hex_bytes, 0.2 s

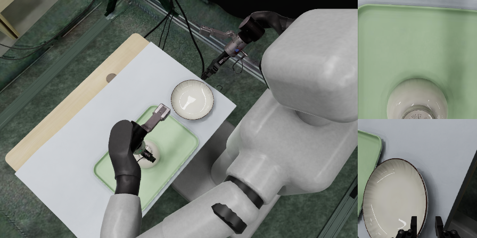R 114 1039 520, -61 70 -36, 20 58 79, 25. L -130 1007 186, 2 100 3, 82 0 -58, 70. Camera 1100, 0 95 30, 100 0 0

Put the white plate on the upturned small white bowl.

800800800800800800A3168C7DA6598617D178C000
